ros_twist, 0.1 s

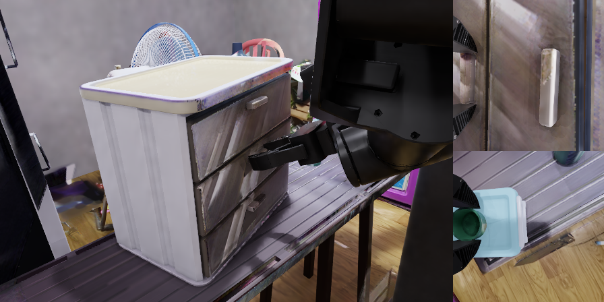R 421 -217 102, 0 0 -100, 87 -50 0, 38. L 245 331 190, 88 24 -41, 27 -96 0, 63. Camera -162 733 457, 72 -57 -40, -64 -77 -7

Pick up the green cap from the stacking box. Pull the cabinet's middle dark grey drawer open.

right_twist: {linear: {x: -0.001, y: -0.002, z: 0.044}, angular: {x: 0.00, y: 0.00, z: 0.00}}
right_gripper: {position: 0.028}
left_twist: {linear: {x: -0.042, y: -0.009, z: -0.010}, angular: {x: 0.00, y: 0.00, z: 0.00}}
left_gripper: {position: 0.045}
